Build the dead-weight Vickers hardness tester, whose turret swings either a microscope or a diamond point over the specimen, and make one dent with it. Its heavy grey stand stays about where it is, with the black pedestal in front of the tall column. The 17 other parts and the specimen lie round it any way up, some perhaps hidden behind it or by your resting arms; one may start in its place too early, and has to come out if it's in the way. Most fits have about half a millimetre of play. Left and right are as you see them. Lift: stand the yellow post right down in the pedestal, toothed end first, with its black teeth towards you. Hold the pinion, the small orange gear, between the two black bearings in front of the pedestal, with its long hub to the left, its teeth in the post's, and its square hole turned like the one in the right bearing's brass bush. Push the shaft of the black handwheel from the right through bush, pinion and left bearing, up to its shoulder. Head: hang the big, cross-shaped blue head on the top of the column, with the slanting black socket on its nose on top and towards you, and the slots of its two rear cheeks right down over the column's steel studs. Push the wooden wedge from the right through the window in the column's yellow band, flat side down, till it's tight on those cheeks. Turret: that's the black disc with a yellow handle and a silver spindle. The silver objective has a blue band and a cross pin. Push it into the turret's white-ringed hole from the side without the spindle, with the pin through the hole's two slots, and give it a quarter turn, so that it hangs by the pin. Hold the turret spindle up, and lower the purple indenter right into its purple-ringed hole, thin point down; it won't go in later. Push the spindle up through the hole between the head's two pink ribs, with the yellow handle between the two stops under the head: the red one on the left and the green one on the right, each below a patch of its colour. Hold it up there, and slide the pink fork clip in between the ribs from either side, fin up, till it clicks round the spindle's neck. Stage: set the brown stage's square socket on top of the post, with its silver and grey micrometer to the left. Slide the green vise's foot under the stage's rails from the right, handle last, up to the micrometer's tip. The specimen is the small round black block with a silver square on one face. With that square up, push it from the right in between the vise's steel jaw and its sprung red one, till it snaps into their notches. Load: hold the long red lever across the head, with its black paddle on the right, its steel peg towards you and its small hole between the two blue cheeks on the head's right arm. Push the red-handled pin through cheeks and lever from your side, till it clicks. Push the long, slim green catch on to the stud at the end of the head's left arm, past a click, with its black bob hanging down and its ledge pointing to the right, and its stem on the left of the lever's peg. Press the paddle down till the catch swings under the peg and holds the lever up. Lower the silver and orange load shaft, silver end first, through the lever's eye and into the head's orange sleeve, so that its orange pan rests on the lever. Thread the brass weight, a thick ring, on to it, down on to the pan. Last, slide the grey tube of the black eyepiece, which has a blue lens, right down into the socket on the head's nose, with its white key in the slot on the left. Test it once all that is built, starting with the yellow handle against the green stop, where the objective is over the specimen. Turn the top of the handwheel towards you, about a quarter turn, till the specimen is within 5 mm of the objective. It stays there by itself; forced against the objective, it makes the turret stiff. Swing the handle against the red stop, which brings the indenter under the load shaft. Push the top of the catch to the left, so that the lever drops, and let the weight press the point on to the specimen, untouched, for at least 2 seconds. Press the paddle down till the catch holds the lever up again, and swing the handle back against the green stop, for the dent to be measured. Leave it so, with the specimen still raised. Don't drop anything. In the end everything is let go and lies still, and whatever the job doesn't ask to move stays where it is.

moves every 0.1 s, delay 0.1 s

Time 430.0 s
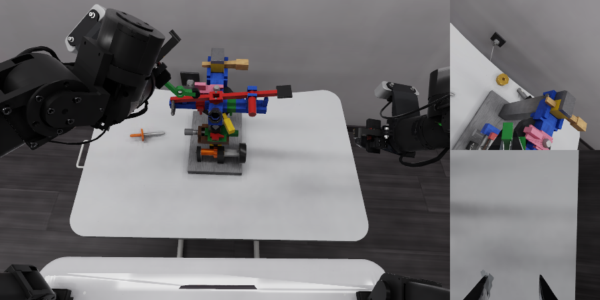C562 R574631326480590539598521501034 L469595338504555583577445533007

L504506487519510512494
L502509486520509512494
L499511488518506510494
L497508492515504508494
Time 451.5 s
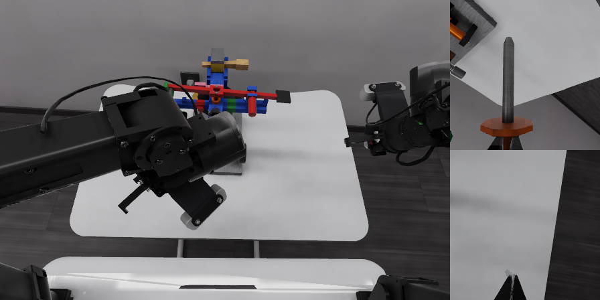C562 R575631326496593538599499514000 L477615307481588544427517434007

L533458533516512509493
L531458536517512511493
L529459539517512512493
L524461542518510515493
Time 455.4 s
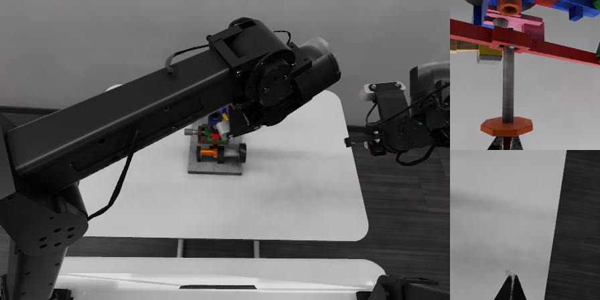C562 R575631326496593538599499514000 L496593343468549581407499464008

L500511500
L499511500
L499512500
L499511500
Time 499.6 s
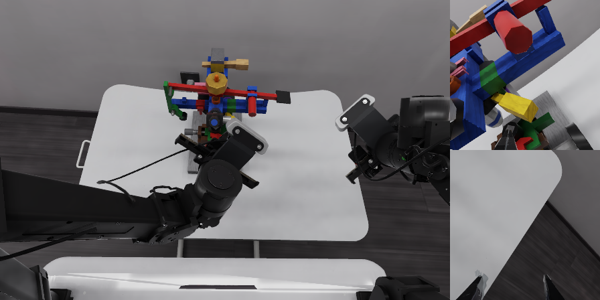C562 R575631327506580560571454553042 L502625329520526594582548469000

hold
R493505502497498503500 L488503491497498499500
R486511505494495507500 L476506483493496498500
R481513506493493509500 L469510479490495498500
R480512505493493510506 L465511481490495499500
R481511505493494510506 L462510484490494499500
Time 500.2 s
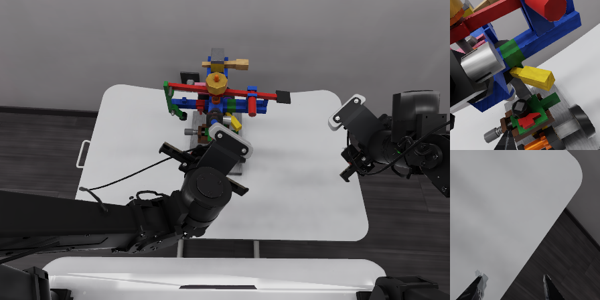C562 R570635329496584554571464560043 L494625324518532593585542469000

R481511504492494511500 L461508486491494499500
R481512503492494511500 L459508490492494499500
R481512503492493511500 L458508493493494499500
R481511502492494510500 L460507494493495499500
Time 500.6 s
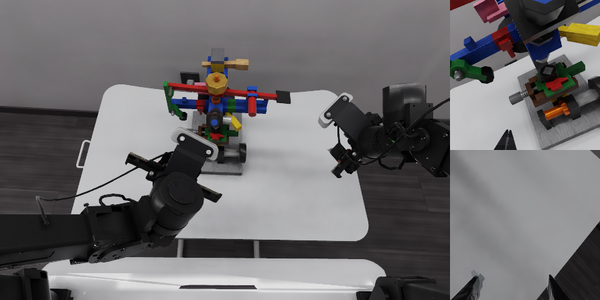C562 R563641331480587544570482569047 L478625319511540591590535474000

R481510502491494510506 L461508496493496499500
R480510501491494510506 L461509498493496500500
R480510501491493510500 L461510500493496500500
R481510501490493510500 L462510501492497500500
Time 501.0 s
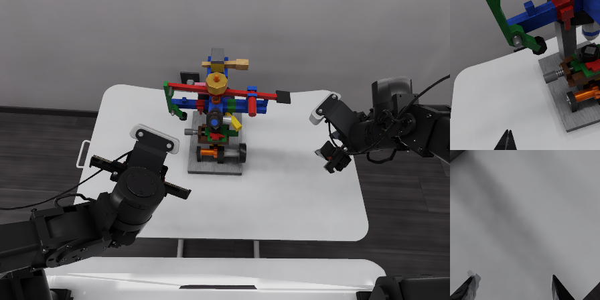C562 R557645332467588533567497574053 L463626319506545589593530478000

R481509501490493510500 L462511503492498500500
R481509499490493510500 L463512503492498500500
R481508499490493510506 L464513505492499501500
R480508500490493510506 L465513506492500501500
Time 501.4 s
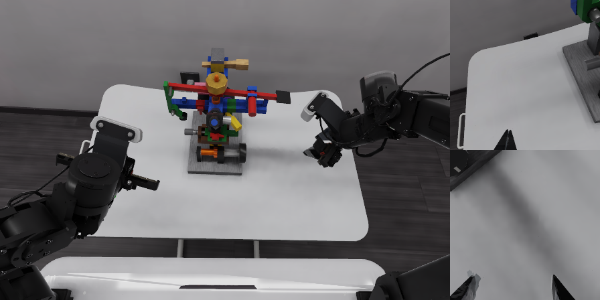C562 R551649334457587522561511578054 L450627321503551586595525482000

R480507500490493509500 L466512507492501501500
R481507499489493509500 L467510507493503501500
R481506500489493510500 L467509507494503501500
R482506499489493510500 L468508507494504500500
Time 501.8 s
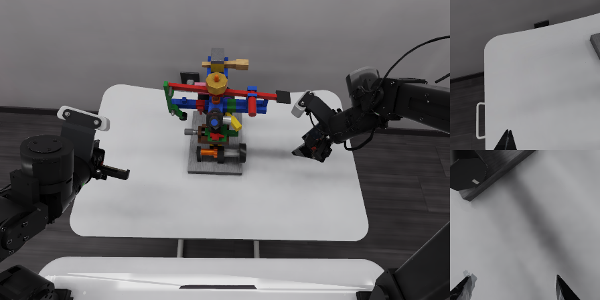C562 R545652336447584508553526580058 L435629325500556583596523484000

R481505499489492510506 L468507507495504499500
R481504499489492510506 L468503506497504499500
R481504499489492510500 L469500506498504499500
R479504501488491511500 L484500504499505499500
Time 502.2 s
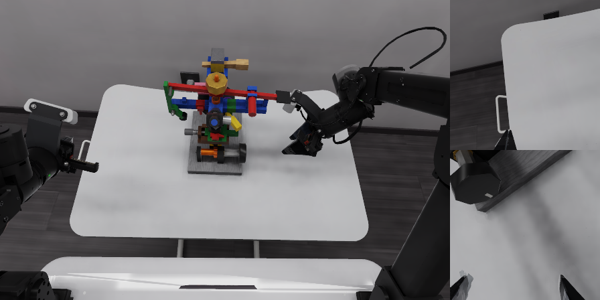C562 R539656338437577491541543580064 L419630328500560580597520484000

R477505502486490513500 L498501501499505499500
R475504501485490515500 L505502500499504499500
R475502499485490516500 L503502500
R474499498485490516500 L503502500
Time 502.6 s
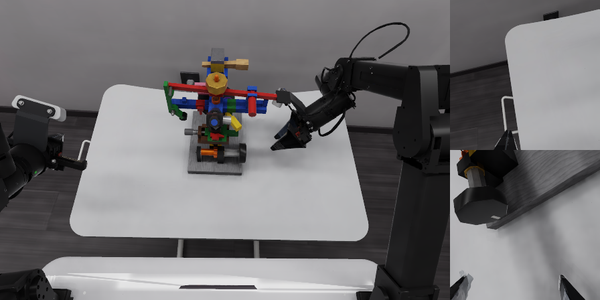C562 R531660342429564473524559577064 L418630328503560580596520482000

R474496497485491516500 L503502500
R471494489483493515500 L502502500
R472491484484495512500
R479491485487497508500
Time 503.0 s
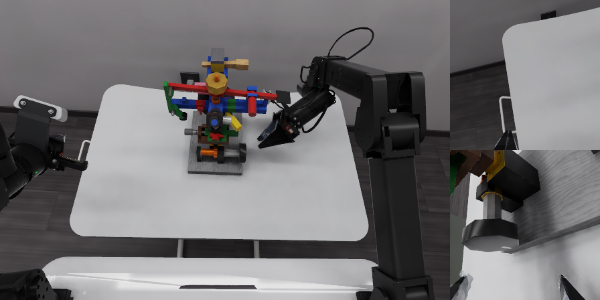C562 R521662341423546456506574568064 L418631328504560580596519480000

R484494488493499505500
R486497489496500503500
R488499491497501501500
R489496495
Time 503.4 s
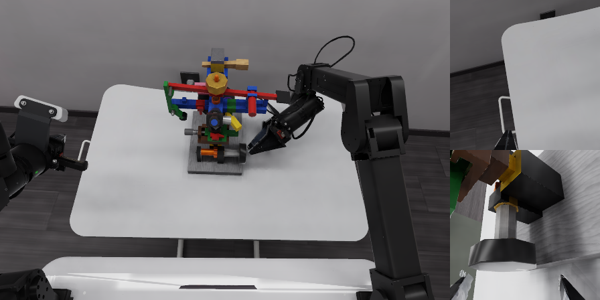C562 R516663337422542453502577564064 L418631328504561579596519480000

R491495497
R491496496
R491496495
R492496496
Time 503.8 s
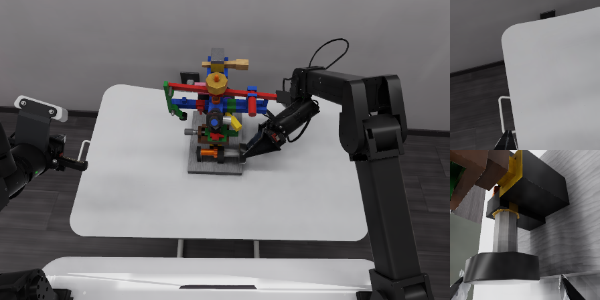C562 R514664336422542453503577564064 L418631328504561579596519480000

R494494497
R496494498
R497493498
R497493499
